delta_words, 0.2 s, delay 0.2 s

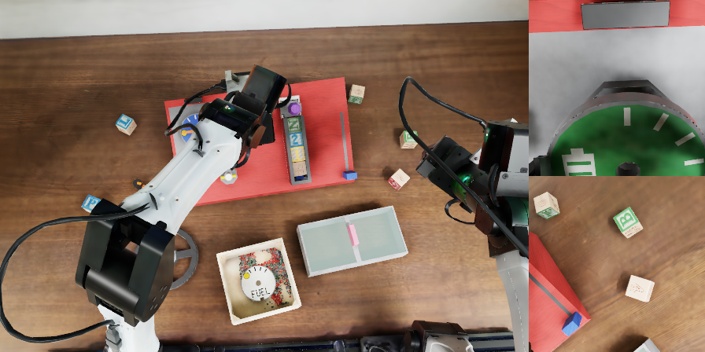R 310 664 269, 5 80 60, 84 30 -46, 88. L -34 772 399, -6 87 48, 99 -1 15, 68. Camera 895, 1 93 36, 100 -1 0

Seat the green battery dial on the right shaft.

R open 1 L down 7 away 5 tipaway 0 close 41
